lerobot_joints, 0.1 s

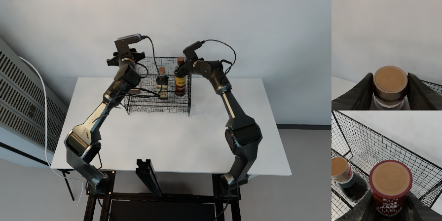R joints 20 102 -103 17 46 -23, 471 -76 305, 62 45 -64, 59 -80 0, 28. L joints -36 96 -109 53 63 -59, 443 160 422, 89 24 -39, 26 -96 1, 35. Camera -139 -31 982, 48 3 -87, 2 -100 -2
{"right_j1.pos": 19.7, "right_j2.pos": 101.9, "right_j3.pos": -102.9, "right_j4.pos": 16.6, "right_j5.pos": 45.6, "right_j6.pos": -23.3, "right_grip.pos": 28, "left_j1.pos": -36.3, "left_j2.pos": 96.2, "left_j3.pos": -109.2, "left_j4.pos": 53.4, "left_j5.pos": 62.7, "left_j6.pos": -58.6, "left_grip.pos": 35}

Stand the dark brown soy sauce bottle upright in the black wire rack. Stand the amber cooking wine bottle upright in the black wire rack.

{"right_j1.pos": 19.5, "right_j2.pos": 96.9, "right_j3.pos": -95.8, "right_j4.pos": 21.0, "right_j5.pos": 34.1, "right_j6.pos": -27.2, "right_grip.pos": 13, "left_j1.pos": -37.3, "left_j2.pos": 100.3, "left_j3.pos": -117.3, "left_j4.pos": 60.1, "left_j5.pos": 62.2, "left_j6.pos": -61.5, "left_grip.pos": 19}
